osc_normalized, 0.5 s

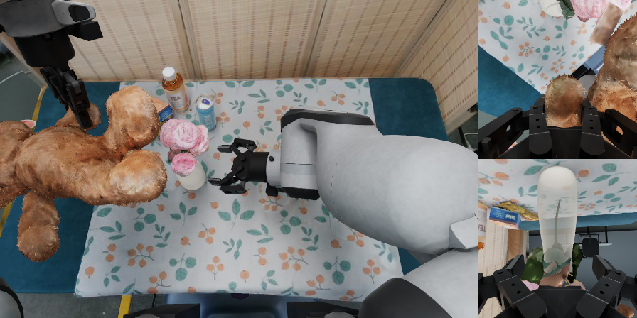R 432 61 171, 22 90 -37, -97 25 2, 85. L 441 301 407, -48 -5 -88, -58 -73 36, 36. Camera 142 -10 880, 40 1 -92, -1 -100 -2

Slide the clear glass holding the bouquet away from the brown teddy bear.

[0.002, 0.002, -0.004, -0.002, -0.004, -0.004, -1.00, -0.002, -0.003, 0.000, -0.011, -0.013, -0.005, 1.00]
